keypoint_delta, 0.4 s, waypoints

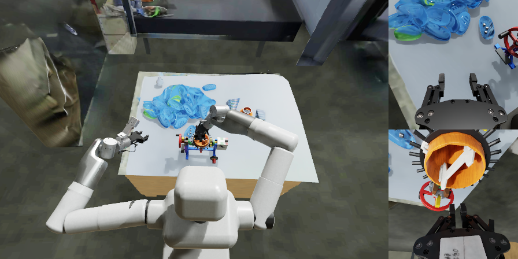R 18 1010 553, -40 91 -6, 31 8 -95, 8. L -281 1008 567, 40 64 65, 85 0 -52, 40. Camera 1243, 1 86 51, 100 -1 0

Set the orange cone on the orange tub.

R565517510432457546445464444 L500500500496500502504500498
